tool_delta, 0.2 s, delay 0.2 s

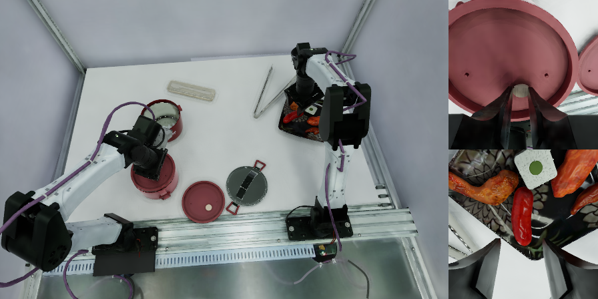R 255 811 599, 22 97 12, 50 -1 -87, 54. L -238 796 322, 9 97 23, 95 -1 -31, 20. Camera 888, -2 89 46, 100 2 0

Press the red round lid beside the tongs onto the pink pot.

R500500500500500500501 L495498505501498499480
